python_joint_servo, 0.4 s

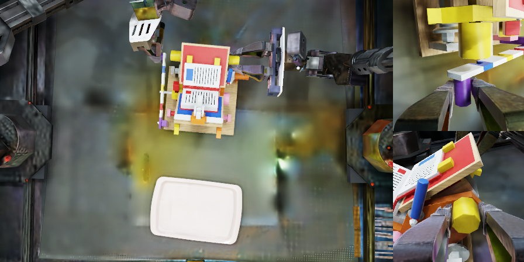R joints -47 21 53 -44 -79 16, 187 -80 110, 6 100 -2, 99 -6 -11, 23. L joints 45 27 -3 -34 82 53, 201 94 94, -56 -23 -80, -83 8 56, 13. Camera -6 -4 846, 4 1 -100, 1 -100 -1
right.servo_j([-0.824, 0.369, 0.931, -0.761, -1.378, 0.280])
right.gripper.move(0.023)
left.servo_j([0.777, 0.474, -0.056, -0.600, 1.430, 0.931])
left.gripper.move(0.013)

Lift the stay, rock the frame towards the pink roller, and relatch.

right.servo_j([-0.830, 0.235, 0.931, -0.782, -1.286, -0.001])
right.gripper.move(0.000)
left.servo_j([0.778, 0.477, -0.058, -0.601, 1.432, 0.933])
left.gripper.move(0.000)
